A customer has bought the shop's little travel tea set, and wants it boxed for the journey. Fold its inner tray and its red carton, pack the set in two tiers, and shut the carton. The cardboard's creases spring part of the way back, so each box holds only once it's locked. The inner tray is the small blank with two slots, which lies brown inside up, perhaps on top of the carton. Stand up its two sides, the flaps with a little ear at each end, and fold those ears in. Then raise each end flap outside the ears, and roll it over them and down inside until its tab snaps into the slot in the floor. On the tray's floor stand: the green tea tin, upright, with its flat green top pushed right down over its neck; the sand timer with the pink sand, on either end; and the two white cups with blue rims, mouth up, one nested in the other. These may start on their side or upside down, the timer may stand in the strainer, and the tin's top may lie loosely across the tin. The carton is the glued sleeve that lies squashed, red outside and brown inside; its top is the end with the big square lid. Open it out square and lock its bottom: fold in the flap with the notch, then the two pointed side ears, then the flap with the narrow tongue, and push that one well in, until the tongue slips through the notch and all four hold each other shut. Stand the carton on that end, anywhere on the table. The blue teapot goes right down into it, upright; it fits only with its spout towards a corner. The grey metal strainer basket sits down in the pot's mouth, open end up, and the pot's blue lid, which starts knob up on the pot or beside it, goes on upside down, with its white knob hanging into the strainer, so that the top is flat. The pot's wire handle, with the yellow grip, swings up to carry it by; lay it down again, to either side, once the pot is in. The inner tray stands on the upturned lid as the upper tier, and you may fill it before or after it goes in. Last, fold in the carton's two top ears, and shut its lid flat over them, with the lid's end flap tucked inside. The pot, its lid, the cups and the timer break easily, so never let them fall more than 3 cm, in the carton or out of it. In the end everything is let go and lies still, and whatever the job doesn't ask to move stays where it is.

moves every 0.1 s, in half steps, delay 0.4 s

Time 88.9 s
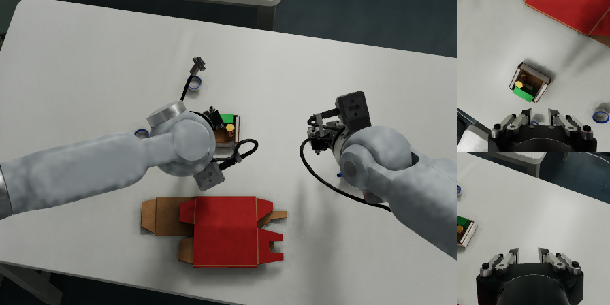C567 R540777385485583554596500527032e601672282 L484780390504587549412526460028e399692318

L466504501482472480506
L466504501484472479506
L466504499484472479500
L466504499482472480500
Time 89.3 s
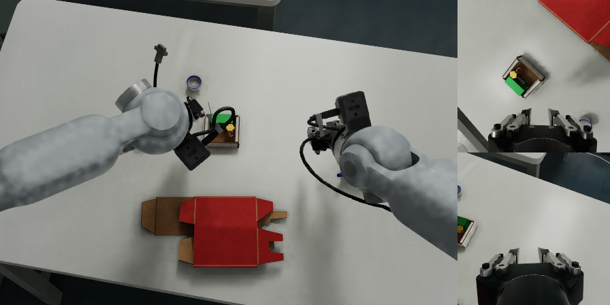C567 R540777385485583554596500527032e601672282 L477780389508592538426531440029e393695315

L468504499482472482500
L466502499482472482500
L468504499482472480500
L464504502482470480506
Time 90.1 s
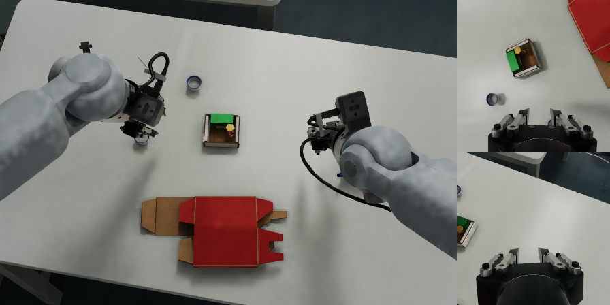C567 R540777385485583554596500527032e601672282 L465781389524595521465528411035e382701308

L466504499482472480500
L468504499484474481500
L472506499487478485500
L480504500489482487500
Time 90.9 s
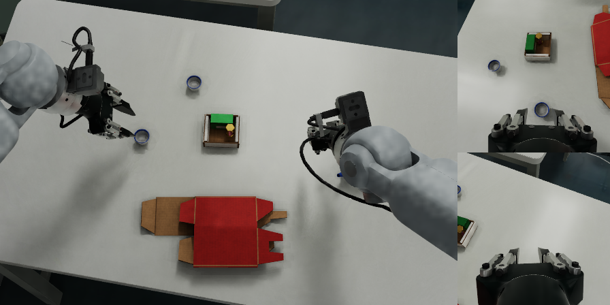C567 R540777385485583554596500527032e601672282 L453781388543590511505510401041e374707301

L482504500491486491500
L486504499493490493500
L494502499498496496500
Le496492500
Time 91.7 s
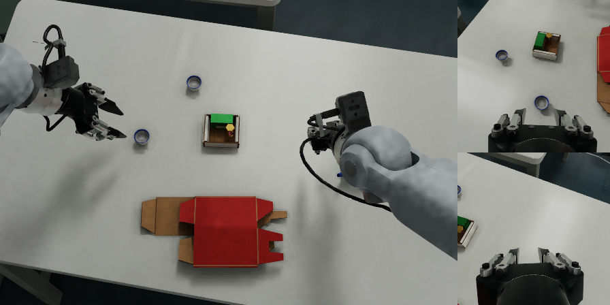C567 R540777385485583554596500527032e601672282 L448781389550586509518500402047e372709298

hold
L512524499
L522540498
L525544493
L520536496498500502500
L514528499
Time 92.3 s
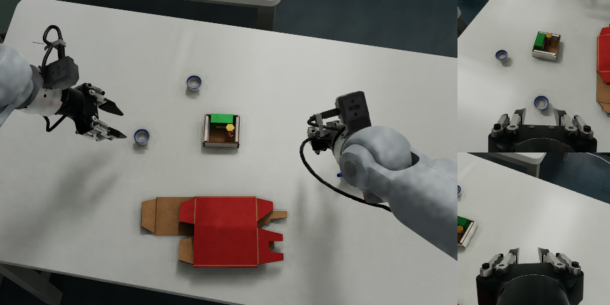C567 R540777385485583554596500527032e601672282 L448782389550586510518501402047e372708299

L514526499
L508522499
L506518499
L506516501
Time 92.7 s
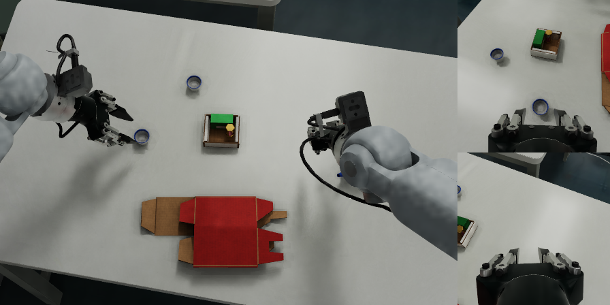C567 R540777385485583554596500527032e601672282 L453788388550586510518501402047e374711300

L508518501
L508518501
L506516499
L502510500498500500475e502492504
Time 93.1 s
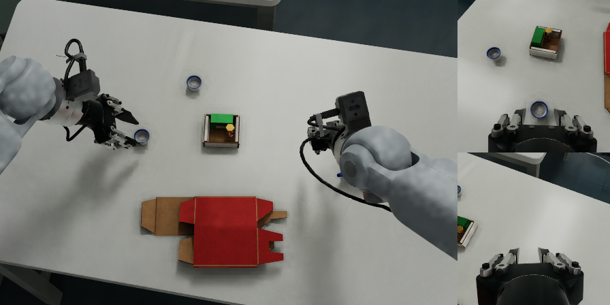C567 R540777385485583554596500527032e601672282 L454792388549586510518501402047e376713300

L500506500498500500475e500490504
L498502502500500500482
L500500502502500500493
L500500500500500500493
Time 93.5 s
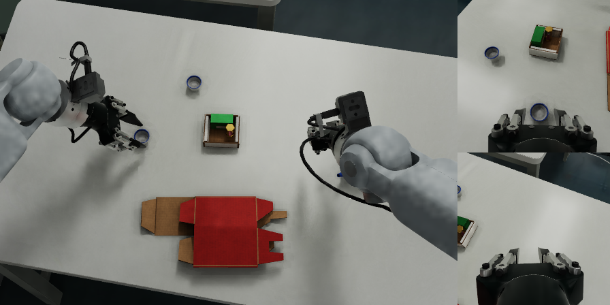C567 R540777385485583554596500527032e601672282 L456794388549586509518500402044e377713301

L500500498500500500493
hold
hold
hold
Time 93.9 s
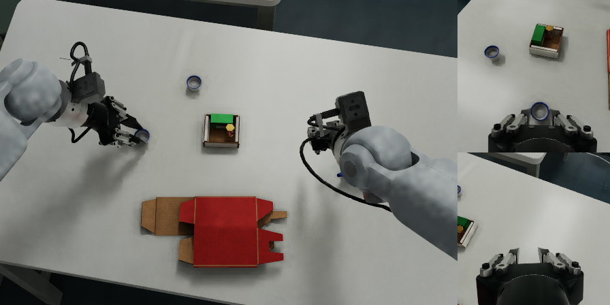C567 R540777385485583554596500527032e601672282 L456795389549586509518500402030e377712301

hold
L504474502500498500490
L510450501500496500490
L535452507502482500490
L557468508502470500490
L572484497500468498490
L576486497500468498490
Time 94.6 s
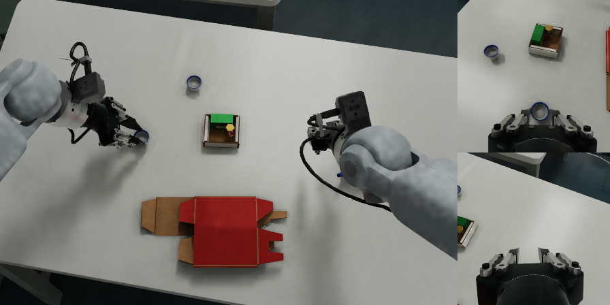C567 R540777385485583554596500527032e601672282 L456793388549587509519500402030e377712301

L532494501501480506490e515388535
L524498500501482508490e525412530
L528498503500478504490
L538494500500482502490
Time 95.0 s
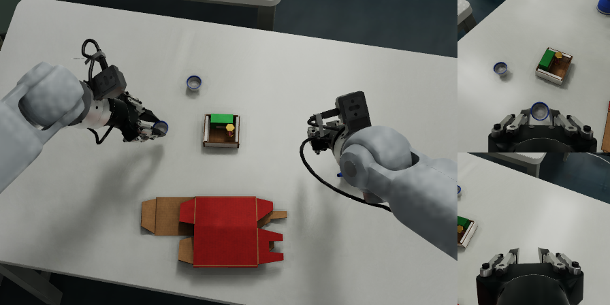C567 R540777385485583554596500527032e601672282 L467787390548585520540499408030e377707303

L526494497500490502490e522464516
L518496500500492502490e519468512
L517494504502490502490
L520496502502490500490
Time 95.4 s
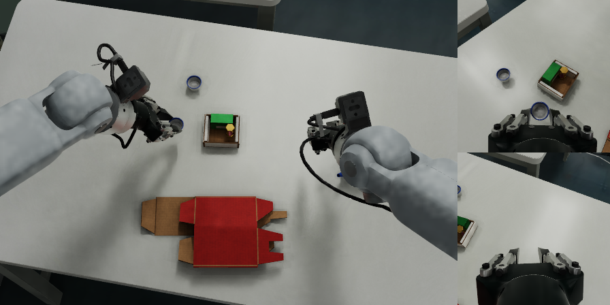C567 R540777385485583554596500527032e601672282 L474785391543586527554499416030e381692309

L522494498500492500490e519478510
L520496498500494500490e523468512
L516494502502494502490
L512496503500492502490
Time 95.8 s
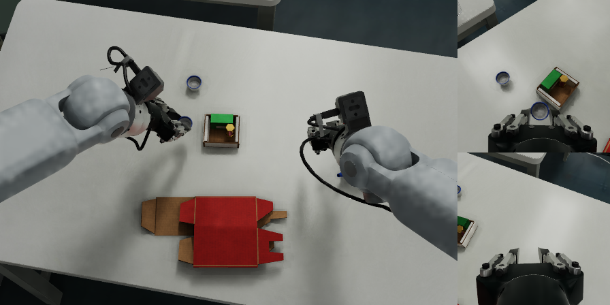C567 R540777385485583554596500527032e601672282 L477785391540587531561500420030e385687311

L514498501500494500490e521474510
L514496499e517474506
L500496502
hold
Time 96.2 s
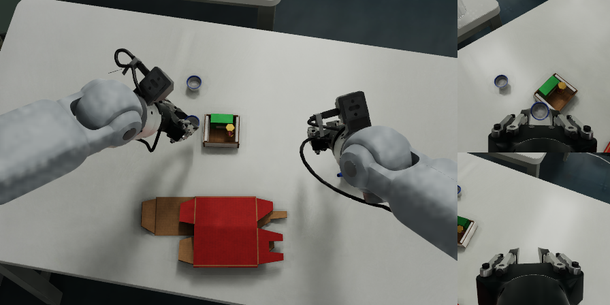C567 R540777385485583554596500527032e601672282 L480784391537587533565500424030e388684313

hold
hold
L520498498
L540498496
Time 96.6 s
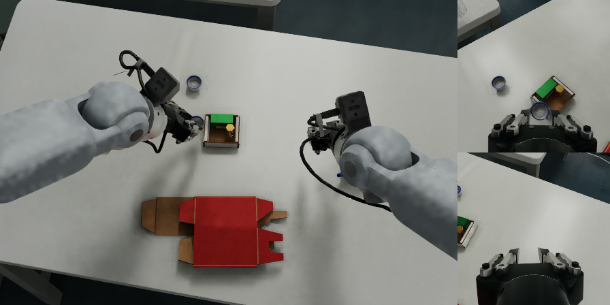C567 R540777385485583554596500527032e601672282 L482784391537587533567500425030e391681314

L556498493500498500490
L554498495e548476519
L534498497e541462512
L506502503
L493510507
L498522500e520484504
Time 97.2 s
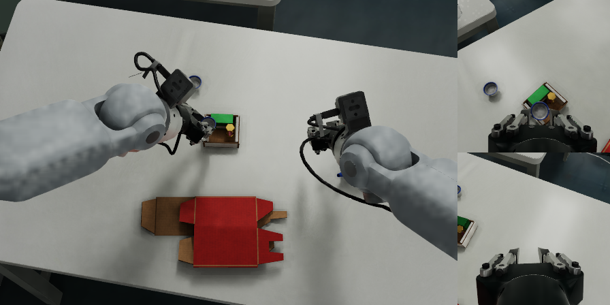C567 R540777385485583554596500527032e601672282 L490784390537587534568500426030e395681316

L500528500e527482507
L496524500
L496518504
L500516502
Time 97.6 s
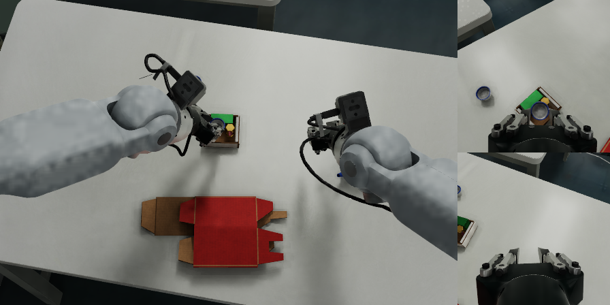C567 R540777385485583554596500527032e601672282 L493785390537586534568500427030e400677318

L502520500e520488504
L500516500e522484504
L496514502
L498512504
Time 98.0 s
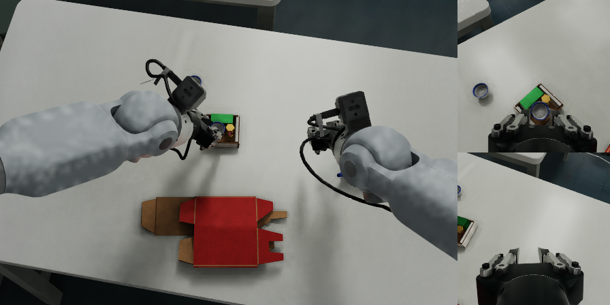C567 R540777385485583554596500527032e601672282 L493789390537587534568500427030e403675319

L500508502
L502506500
hold
hold
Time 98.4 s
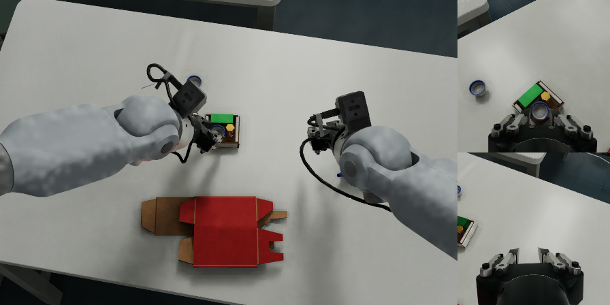C567 R540777385485583554596500527032e601672282 L492792390536587534568500426030e406674319

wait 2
L500500500500500500509
hold
L500498500500500500514
hold
L500470500e504468496
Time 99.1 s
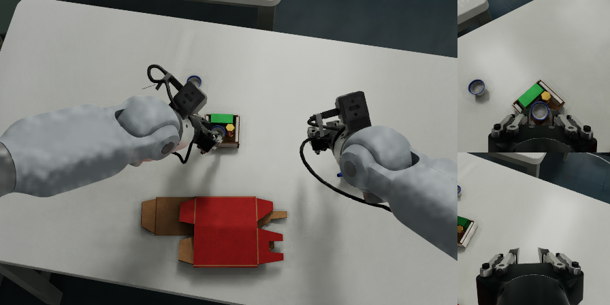C567 R540777385485583554596500527032e601672282 L493793390537587534568500426030e407675319

L500444500500500500494e499450490
L484430518506496495494
L467440527509490491495
L454474543513486489505
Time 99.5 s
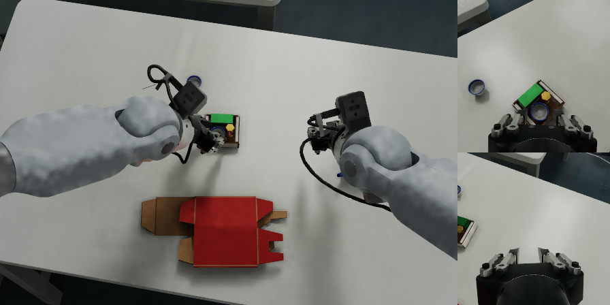C567 R540777385485583554596500527032e601672282 L492792390536587534568500427041e406674319

L457498550515484488505
L457514548511484489500
L467514531505490493500
L473508531508492495506
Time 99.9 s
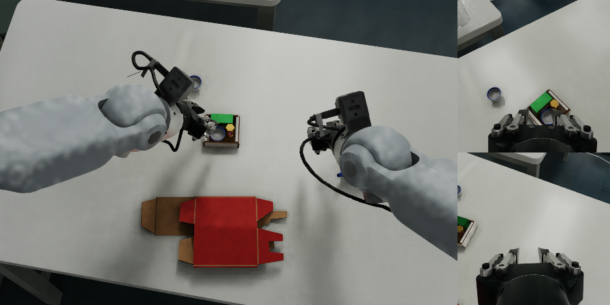C567 R540777385485583554596500527032e601672282 L488781394538583540571501430038e402668317

L479506530507492493506
L474510527505492493505
L478506522506492495500
L484504518504494498500
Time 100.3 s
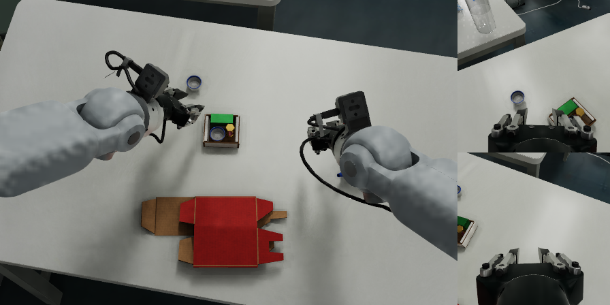C567 R540777385485583554596500527032e601672282 L482782403540577549577501436042e397672315

L489504513504496498500
L489502515504496498500
L489504513502496498500
L489502513504496498500
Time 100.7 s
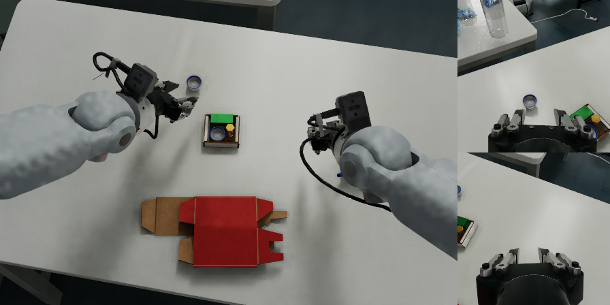C567 R540777385485583554596500527032e601672282 L478783408540574555580501440047e395675315

L489500513504496496500
L493502507
L496500504
hold
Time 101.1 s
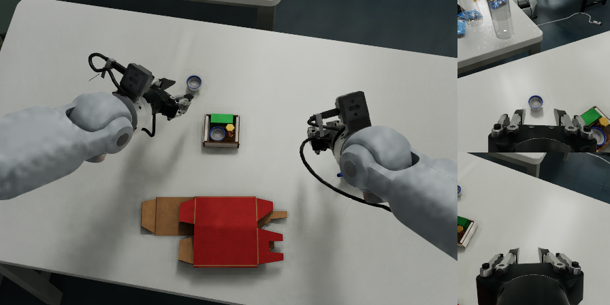C567 R540777385485583554596500527032e601672282 L476784410540572557581501442047e395676315

hold
hold
hold
L509518511
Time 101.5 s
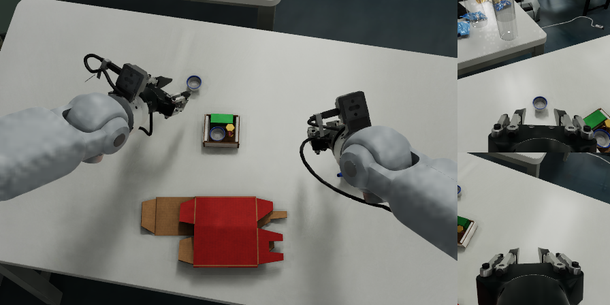C567 R540777385485583554596500527032e601672282 L475784412540570558582500443047e394677315

L518532522
L520534520
L514524519
L510518519
L510518515
L509514511
L507512509
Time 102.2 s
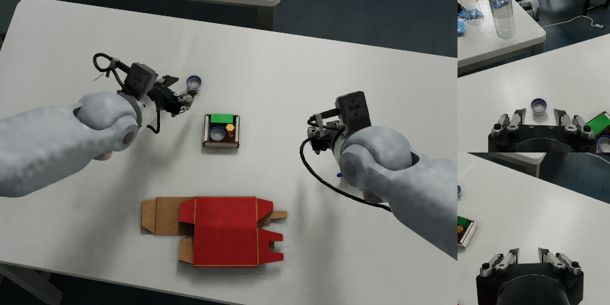C567 R540777385485583554596500527032e601672282 L478789415540570559582500443047e399682318

L509510509
L509510509
L509512509
L505510508
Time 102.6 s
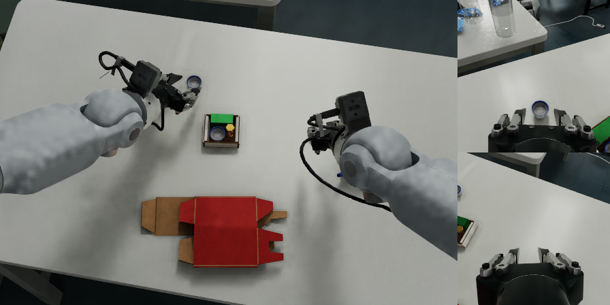C567 R540777385485583554596500527032e601672282 L479792418540570559582500443047e402684319

L502506502500500500475
L502500500500500500475
L502500500500500500482
L502500500500500500493
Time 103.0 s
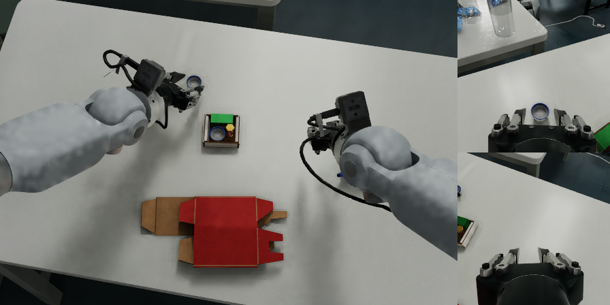C567 R540777385485583554596500527032e601672282 L480794420540570559582501443047e404686320

L502500500498500500493
L502500500498500500493
Le494506499
Le494508499
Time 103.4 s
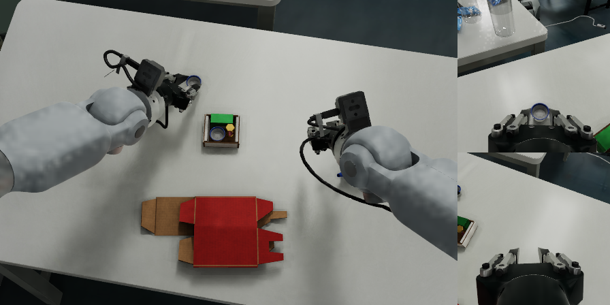C567 R540777385485583554596500527032e601672282 L481794420540570559582501443030e404687320

hold
hold
hold
L498474498
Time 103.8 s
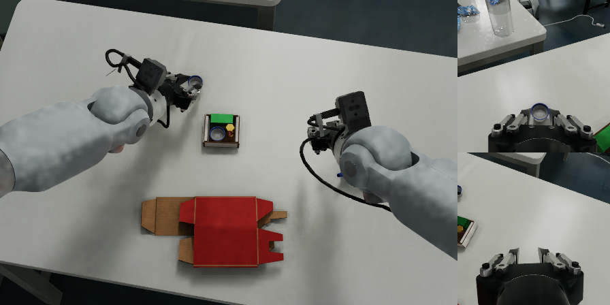C567 R540777385485583554596500527032e601672282 L481794420540571558582500443030e404687320

L498448498
L497448472502506500490
L496466442502514498490
L492490435500514500490e446488477
L489494433498514500490e445492475
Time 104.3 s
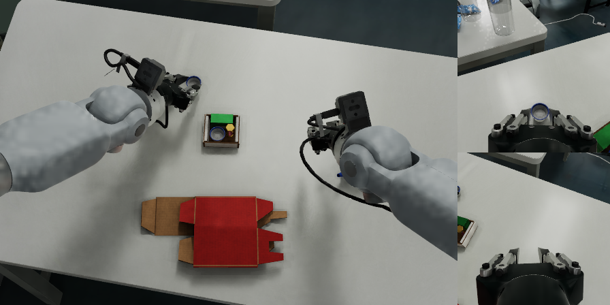C567 R540777385485583554596500527032e601672282 L480792419540571558582500443030e402686319

L496486434500514498490
L494486438500514498490
L498492460500508500490
L497494468500506500490
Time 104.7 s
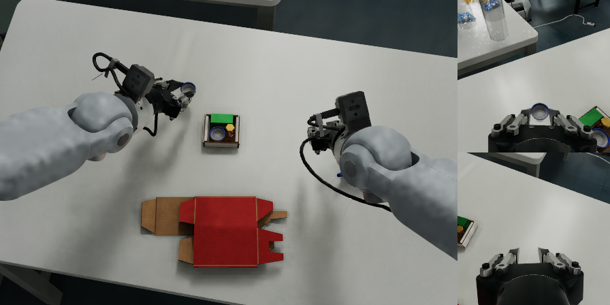C567 R540777385485583554596500527032e601672282 L478787410544571556578501437030e394680315

L499492468500508500490
L493494469500506500490
L497494474500506500490e477504486
L498496478e479506488
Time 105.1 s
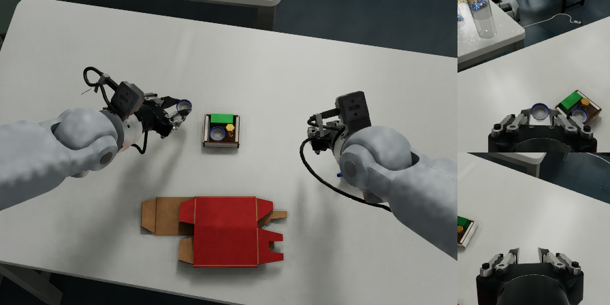C567 R540777385485583554596500527032e601672282 L477785400548570552573500432030e386678311

L500494482500504498490
L502496482
L499496486500504500490
L499496486
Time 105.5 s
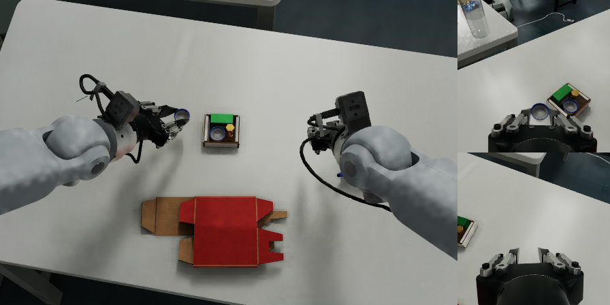C567 R540777385485583554596500527032e601672282 L476784395550571550570501429030e383677309

L499496488
L499498492
hold
hold
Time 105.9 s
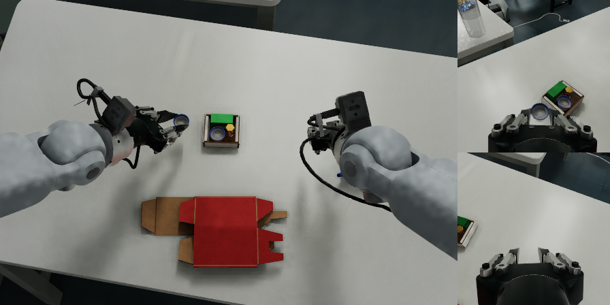C567 R540777385485583554596500527032e601672282 L476783392552570549569500427030e381677307

hold
hold
R522504480504508500505 L518498500
R544506460506516499505 L534498501
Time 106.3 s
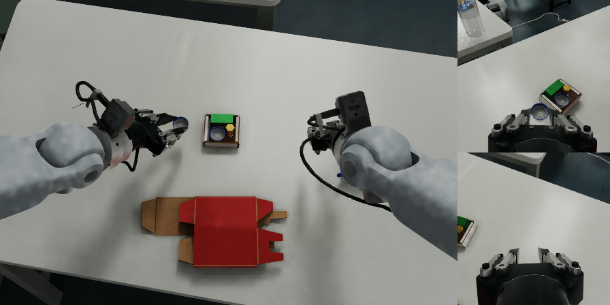C567 R540777385485583554596500527032e602672281 L475783391552570548568500427030e380677307

R549512445504518502500 L544498498
R545510447504516502505 L542500498500502500490
R547510447504518500500 L542502498
R547510449504518500500 L544500498
R545508447504518502505 L542500498e517518512
R549510445504518502500e532526441 L542500500e517520512
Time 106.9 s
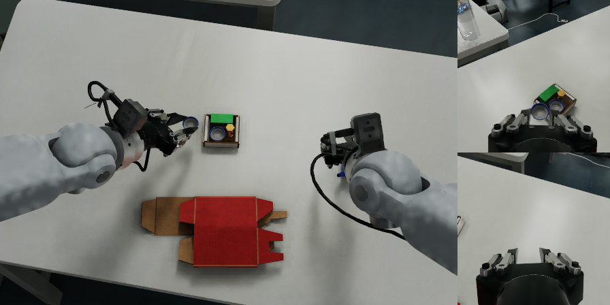C567 R548777378491580559599499516036e607673275 L481782391552570549568501427030e383677309

R545510447504518500500e529528443 L542500500
R545510447504518502505 L528504497
R545508447506518501500 L510508499
R549510447504518500500 L500510500
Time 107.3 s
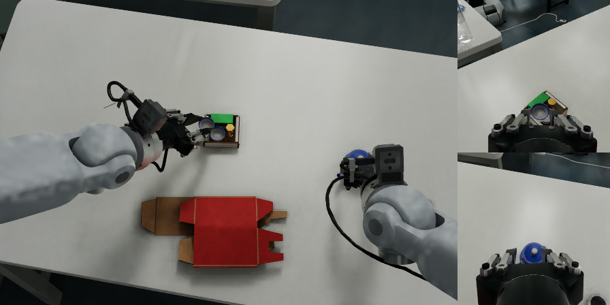C567 R559779369499578563600498503042e612676265 L489783390551571549568501427030e387679312

R545514445504518500505 L500520502
R547510449506518501500 L502530500
R543512450502516502500 L502536498
R527508467500510500500 L500526498
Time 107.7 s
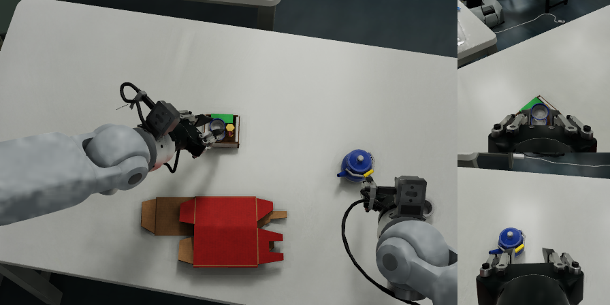C567 R569780359508575566599499489046e617680254 L493783390552571548568501426030e390681314

R520506474502508500500 L500514500
R522506474504508500500 L502510500
R523508472502510500500 L502510500
R518506478500508500500 L502510498
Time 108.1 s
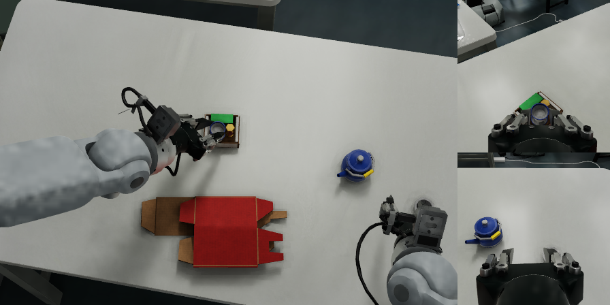C567 R578782350516573566598499478050e620682244 L493788390552570549568501427030e391683314

R514504483e504510478 L502506500
R513504485500504500500e504510478 L502506498
R511502487502506502500 L502506500e496512498
R509502489 L500506498
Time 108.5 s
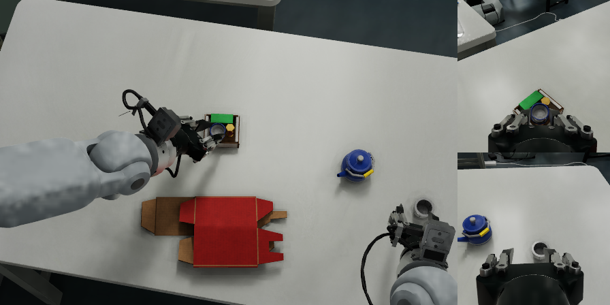C567 R582782346520572567596500472050e621683240 L493790390552570549568501427030e391684315

R513502489502504500500 L500504500
R509502489
R503504492
R502502496
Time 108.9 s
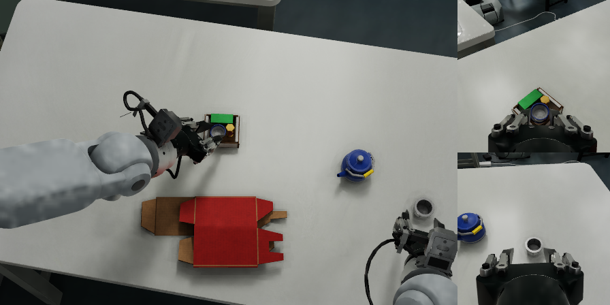C567 R584783343522571567595500469050e621685237 L493791390552571548568501426030e391685315

hold
hold
R510520515 L502500500500502500509
R515540531
